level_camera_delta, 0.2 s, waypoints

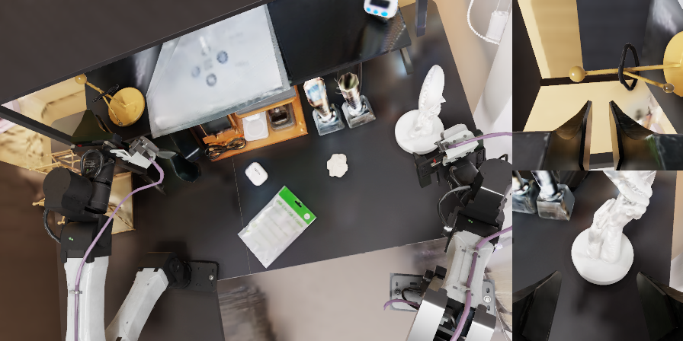R 80 978 281, -39 29 87, 91 2 41, 82. L -575 706 326, 4 9 99, 0 100 -9, 18. Camera 1083, -30 92 25, 95 31 0

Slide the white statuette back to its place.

R510511496494505498501 L501500500501501501501
